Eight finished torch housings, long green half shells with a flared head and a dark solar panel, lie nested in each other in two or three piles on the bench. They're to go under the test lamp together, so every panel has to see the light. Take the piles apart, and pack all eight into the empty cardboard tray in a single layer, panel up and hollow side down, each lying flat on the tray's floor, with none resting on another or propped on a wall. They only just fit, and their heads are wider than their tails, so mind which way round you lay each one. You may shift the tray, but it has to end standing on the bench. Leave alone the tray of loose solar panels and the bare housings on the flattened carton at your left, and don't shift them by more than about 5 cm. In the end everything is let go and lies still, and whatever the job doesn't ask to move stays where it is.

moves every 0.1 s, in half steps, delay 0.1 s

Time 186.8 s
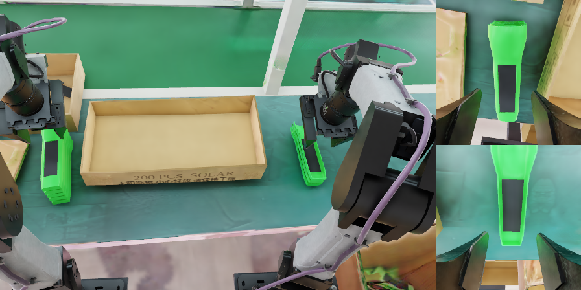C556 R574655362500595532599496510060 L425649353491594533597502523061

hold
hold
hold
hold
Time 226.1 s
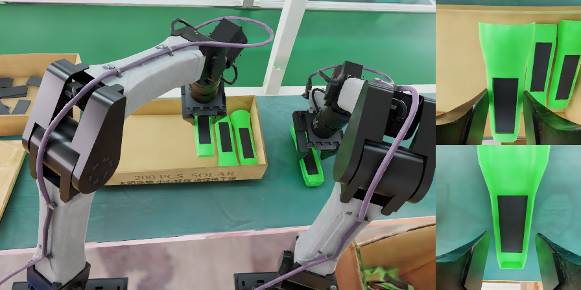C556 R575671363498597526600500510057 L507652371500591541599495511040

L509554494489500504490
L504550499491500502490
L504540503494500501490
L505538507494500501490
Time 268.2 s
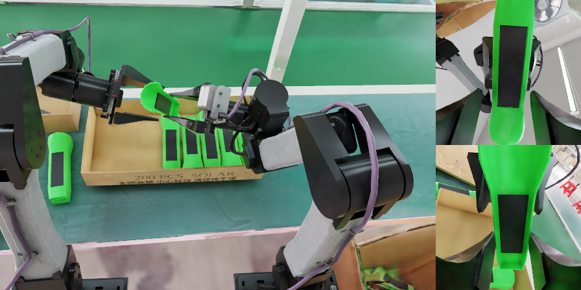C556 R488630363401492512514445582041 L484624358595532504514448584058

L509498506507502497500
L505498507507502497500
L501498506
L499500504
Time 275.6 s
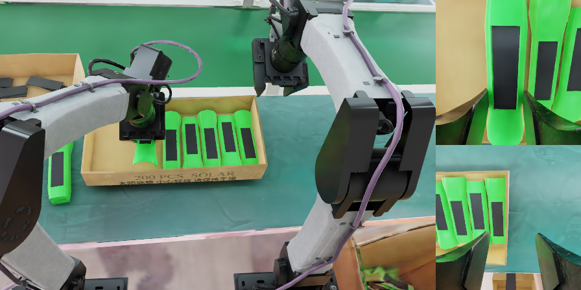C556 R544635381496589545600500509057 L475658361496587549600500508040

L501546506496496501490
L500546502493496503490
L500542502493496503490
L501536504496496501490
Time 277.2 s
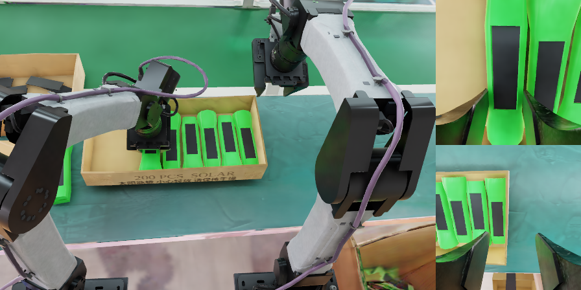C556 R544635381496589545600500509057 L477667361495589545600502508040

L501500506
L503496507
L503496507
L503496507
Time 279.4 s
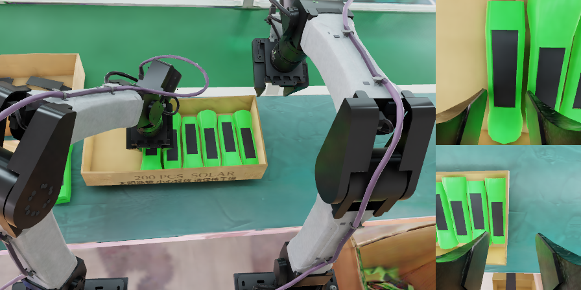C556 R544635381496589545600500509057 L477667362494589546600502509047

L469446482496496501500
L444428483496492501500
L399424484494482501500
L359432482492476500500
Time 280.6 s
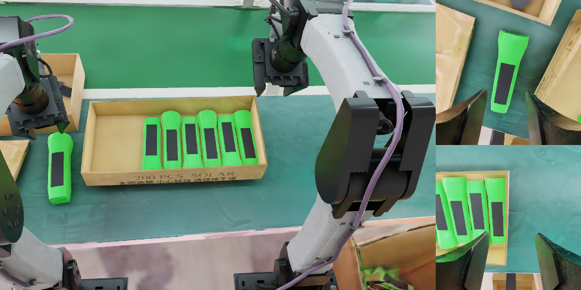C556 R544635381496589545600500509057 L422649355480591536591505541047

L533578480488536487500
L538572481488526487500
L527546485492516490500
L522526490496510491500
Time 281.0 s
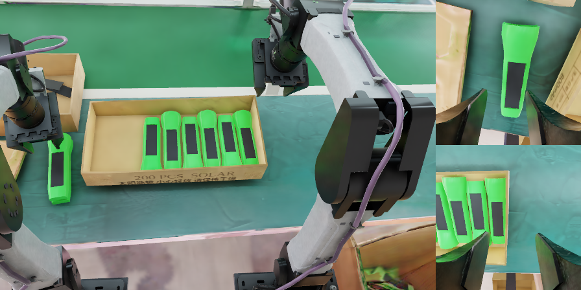C556 R544635381496589545600500509057 L422658352486594532595504530047

L518520491498508491500
L518520489496508491500
L517520487495508493500
L517520485495506493500
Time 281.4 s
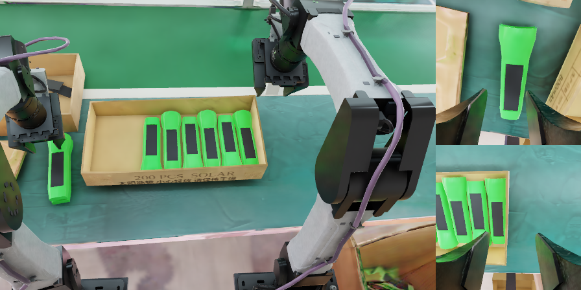C556 R544635381496589545600500509057 L422658353487593533596503528047

L515516487495506493500
L512510492497504495500
L507504497
L505502497
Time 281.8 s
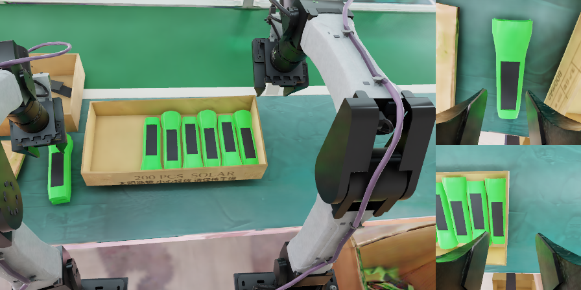C556 R544635381496589545600500509057 L424660351490594532597501526047

L501502496
hold
hold
hold
L500510502500500500514
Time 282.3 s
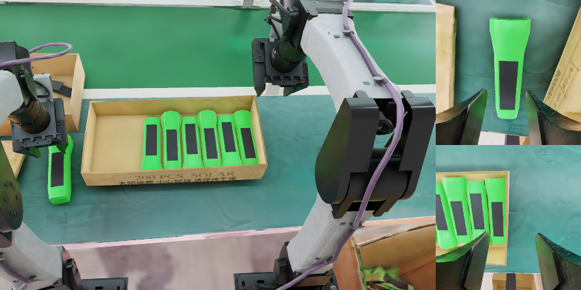C556 R544635381496589545600500509057 L425660351491594532597501525047

L499520506500500500514
L498532508500500500509
L498536512
L498532512
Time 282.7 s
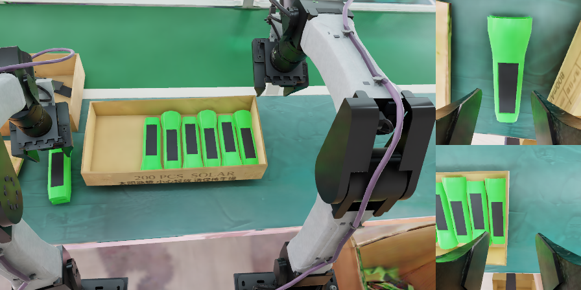C556 R544635381496589545600500509057 L425664351492595530597501525060

L497518514506500501500
L497512514506500501500
L498510512506500501500
L498516510
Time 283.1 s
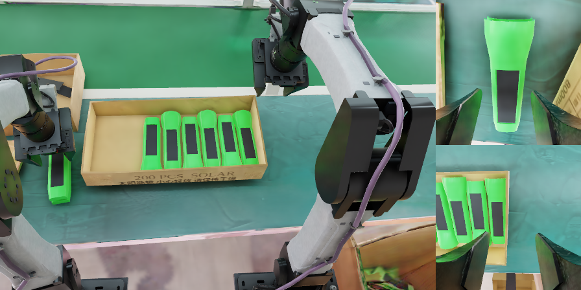C556 R544635381496589545600500509057 L425668351492595530597501525060

L499518506
L498512508
L499510506
L499510504502500500500
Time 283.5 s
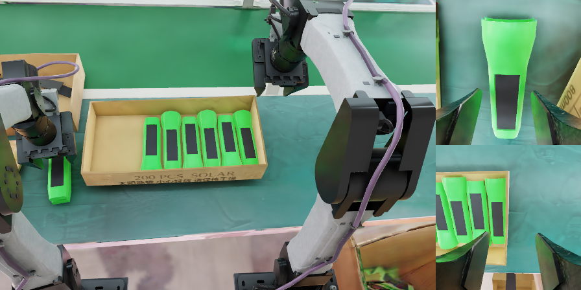C556 R544635381496589545600500509057 L425671351492595530597501525060

L501508504
L499504506
L499500506
L499498506
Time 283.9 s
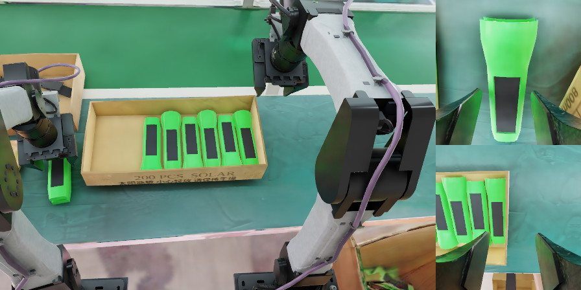C556 R544635381496589545600500509057 L425672350492595530597501525060

L499498506
L499498506
L499498506
L499498504
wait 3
L500500502500500500468
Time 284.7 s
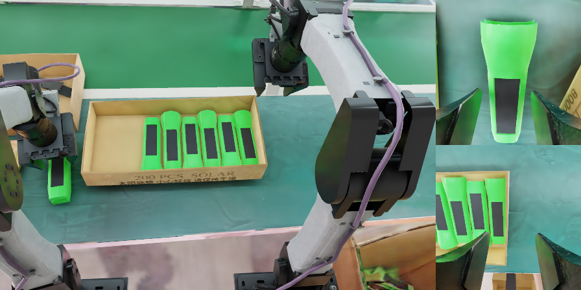C556 R544635381496589545600500509057 L425672351492595530597501525060

L500500502500500500468
L500500502500500500481
L500498502500500500489
L500498502500500500489
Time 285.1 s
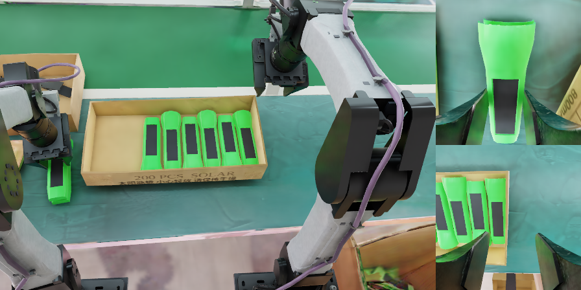C556 R544635381496589545600500509057 L425672351492595530597500525040

L500498502500500500489
L500494498
L503490495498500500490
L504480489494500499490
L506470483492500498490
L506438479490498498490
L507410473490498498490
L515370476494498499490
L523344476
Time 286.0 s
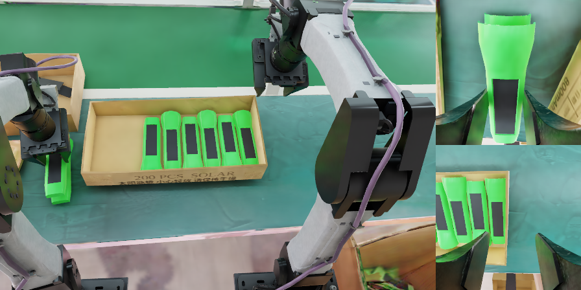C556 R544635381496589545600500509057 L425665351493596527597500525040

L550344494504498503490
L572360506507498504490
L600408528510502502490
L611442549514502503490
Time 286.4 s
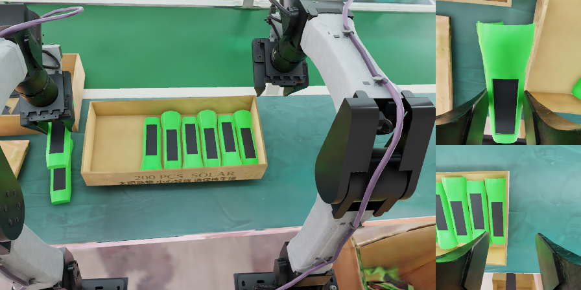C556 R544635381496589545600500509058 L435643356494594535598499519040

L611488555514502503490
L606522562512500500490
L577548552510498502490
L552556543510496502490
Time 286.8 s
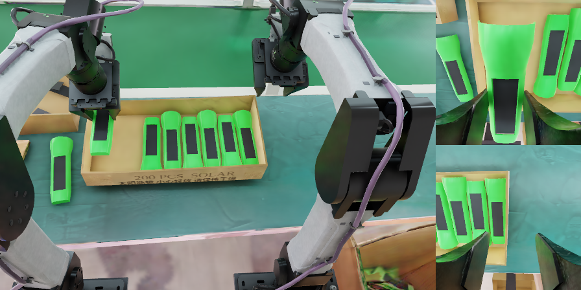C556 R544635381496589545600500509058 L456642364500592539600497508040

L518550520505492505490
L499544504501492506490
L489524504501490506490
L487512504503492505490
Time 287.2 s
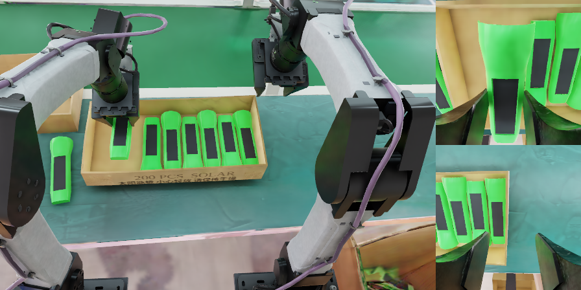C556 R544635381496589545600500509058 L462650366500592539600497507040

L489504506503492505490
L489504504503492505490
L488504500501492504490
L488504500501492506490
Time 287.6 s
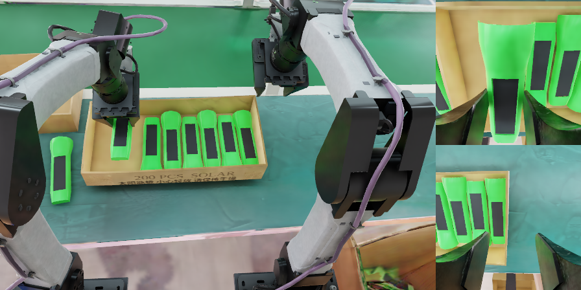C556 R544635381496589545600500509058 L462651366500592539600497508040

L490504500501494504490
L492504500
L496502499
hold
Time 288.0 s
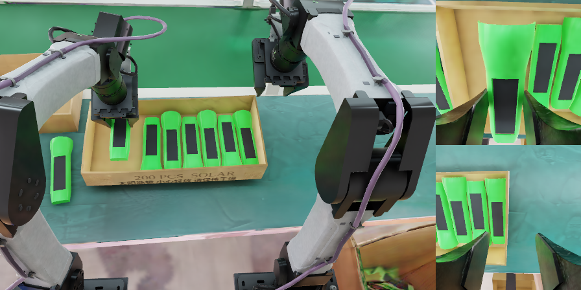C556 R544635381496589545600500509058 L461651366497592539599499510040

hold
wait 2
L504510499498500500490
L509524498494500501490
L511546498489502502490
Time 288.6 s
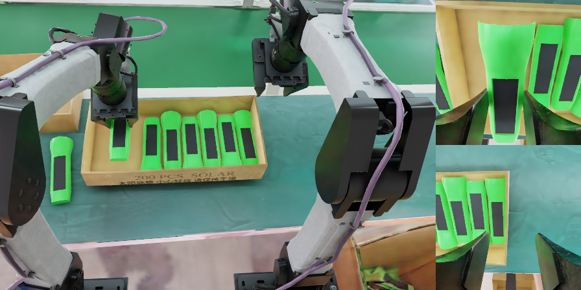C556 R544635381496589545600500509058 L461652366497592539599499511040

L513562498485502501490
L509554498487502502490
L505546505494500501490
L504536511
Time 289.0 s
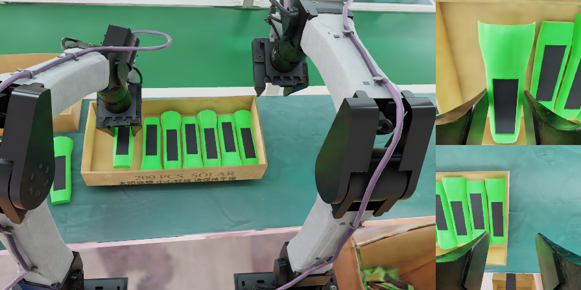C556 R544635381496589545600500509058 L462660366496594534599501510040

L504536513
L502530509
L503526507496500501490
L503522505
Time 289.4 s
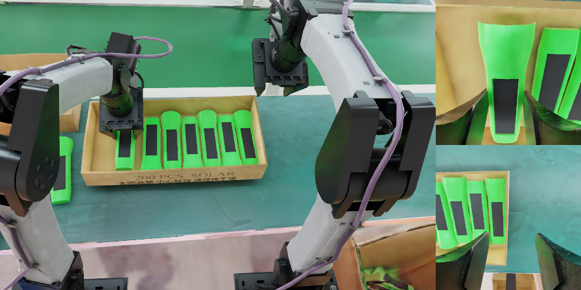C556 R544635381496589545600500509058 L462664367496594534599501511040

L502524502
L502518502
L508516502
L511518498
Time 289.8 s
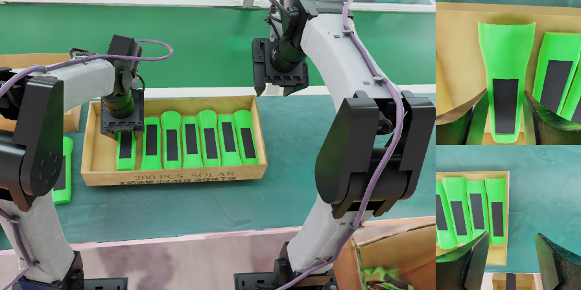C556 R544635381496589545600500509058 L462666368495594533599501511040

L513516496
L513514495
L509512496
L505510495
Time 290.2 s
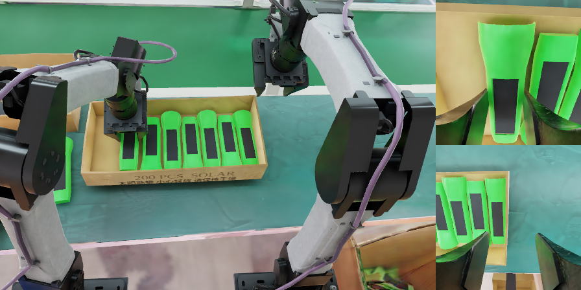C556 R544635381496589545600500509058 L464667368496594534599501511040

L503510495
L501510494
L501510494494502501490
L503510495494502501490
L503508496
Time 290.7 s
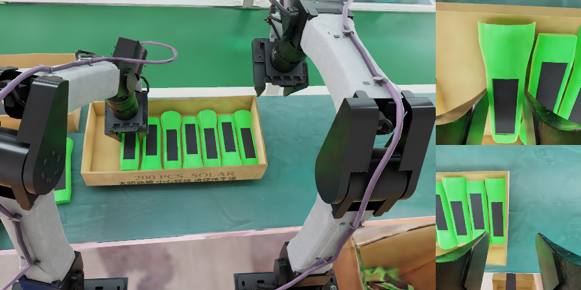C556 R544635381496589545600500509058 L464668368495594533599501511040

L503502496
hold
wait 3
L500496502
L502496502
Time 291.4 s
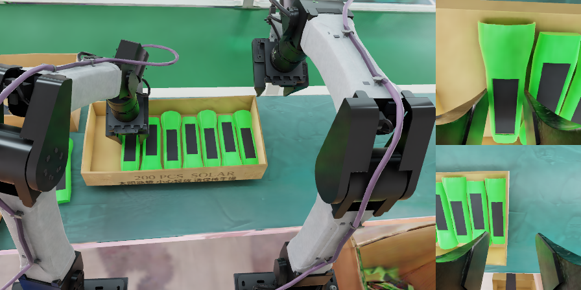C556 R544635381496589545600500509058 L464669368495595532599501511040

L501496504
hold
hold
hold
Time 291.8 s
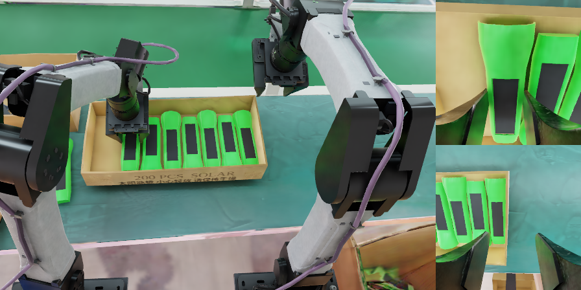C556 R544635381496589545600500509058 L464668368495595532599501511040

hold
hold
L500502500500500500514
L500502500500500500507
hold
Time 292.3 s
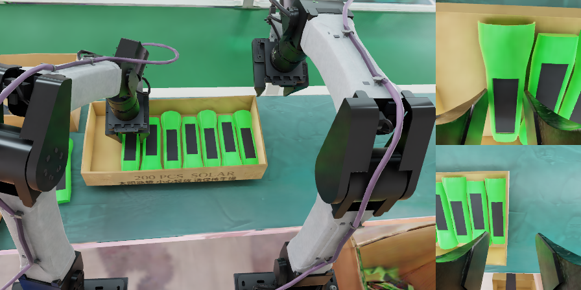C556 R544635381496589545600500509058 L464668368495595532599501511046

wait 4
L499498496
L499496494
L499488494498500500500
L500480492
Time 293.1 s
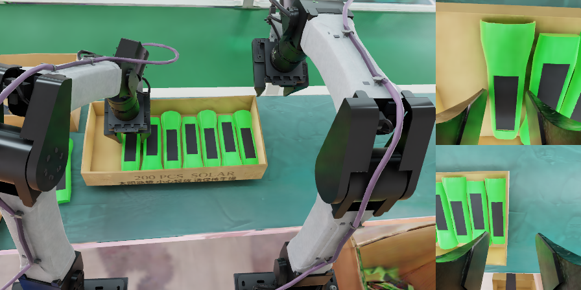C556 R544635381496589545600500509058 L464668368495595532599502511047

L498468491498500500500
L498460491498500500500
L488432487502498500500
L477408483
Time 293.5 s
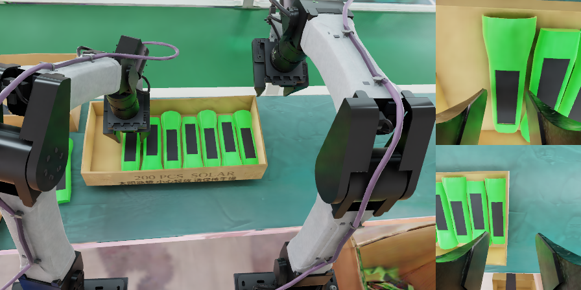C556 R544635381496589545600500509058 L464666367495596529599502510047

L437394471508488500500
L400392461513480498500
L367418441511472498500
L360448425508470500500
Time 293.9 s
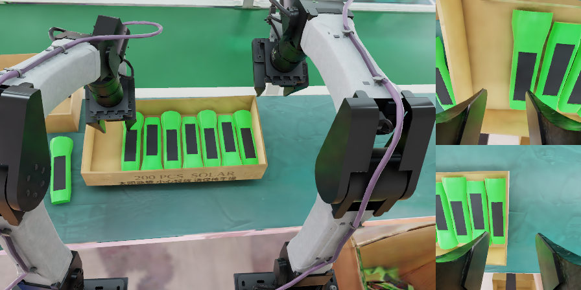C556 R544635381496589545600500509058 L455652365493594534598501518047

L368488408502476500500
L376510406502480500500
L390540427502492500500
L402558452504504501500
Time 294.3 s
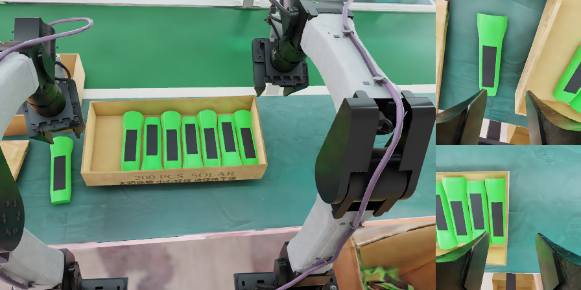C556 R544635381496589545600500509058 L432650351486594532593502536047

L450566504506520499500
L491564545508530500500
L514554550506528499500
L520546533504520499500
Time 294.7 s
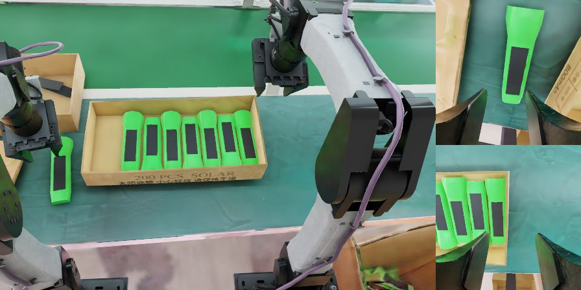C556 R544635381496589545600500509058 L423660348488595529595502532047

L511524515506510499500
L507514507506506499500
L505508505506504499500
L505508505504504499500
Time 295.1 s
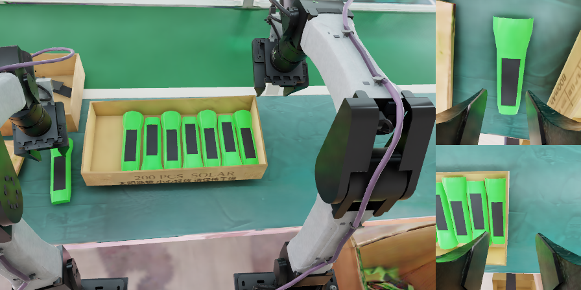C556 R544635381496589545600500509058 L424663351490595530596502527047

L505508503
L506508501
L506508501
L504504501
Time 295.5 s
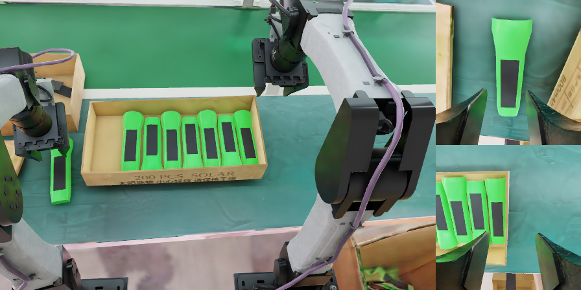C556 R544635381496589545600500509058 L424664351490595531597502526047

hold
L501496504
L500498502
hold
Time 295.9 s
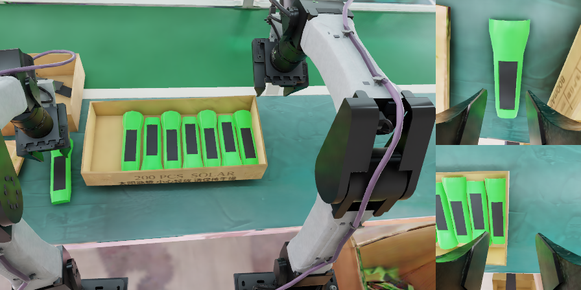C556 R544635381496589545600500509058 L425665351491594532597501525047

hold
L500508502502500500509
L499518506502500498508
L499532506502500498506
L496538507
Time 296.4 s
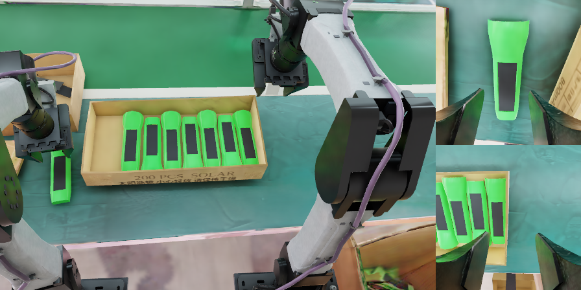C556 R544635381496589545600500509058 L425666352491594533597501525055

L497542505
L495528505
L495522505
L495520503
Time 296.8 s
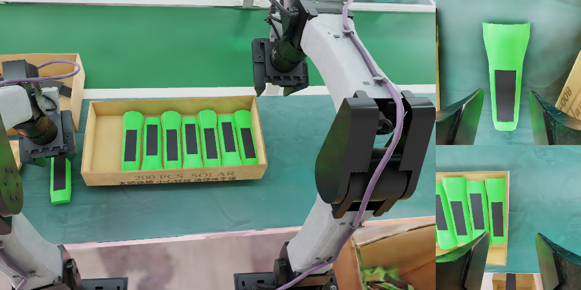C556 R544635381496589545600500509058 L425671352492594533597500524055

L496524499
L496526497
L496520499
L496520497498498500500
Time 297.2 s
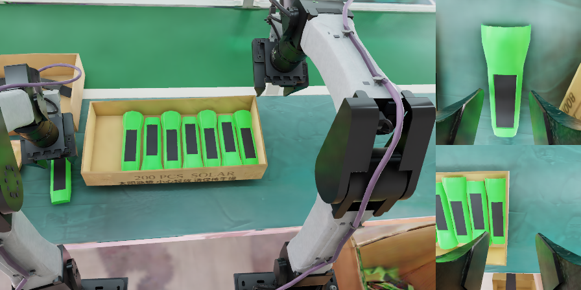C556 R544635381496589545600500509058 L425673352492594533597500524055

L497520493496498499500
L499518494
L497514495
L496510497
